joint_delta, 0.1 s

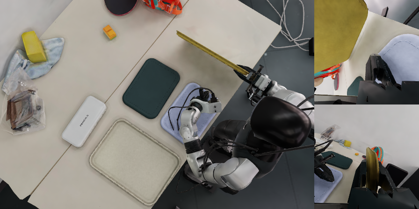R joints 50 -12 -11 -48 2 -28 6, 173 -187 196, 98 11 18, 3 -91 41, 16. L joints -34 13 -32 4 33 -23 -57, 219 -97 49, -2 -85 -53, -57 45 -69, 0. Camera 193 290 1217, 14 -19 -97, -82 -57 0

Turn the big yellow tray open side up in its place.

R476510477550393463489484 L490502509501494500499500
